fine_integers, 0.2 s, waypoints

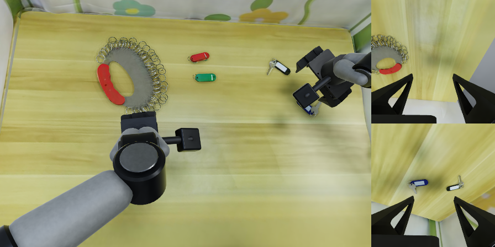R 453 -248 91, 11 1 -99, 83 55 9, 90. L 305 190 141, 0 0 -100, -100 -3 0, 89. Camera 211 176 767, 23 -13 -96, -10 -99 11
45283,-24823,9077,14467,26838,868,8956,30504,18990,14126,22488,-21906,-5,8888

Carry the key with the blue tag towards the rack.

43633,-27559,6254,13476,27849,458,8940,30592,19195,14127,22488,-21906,-5,8888
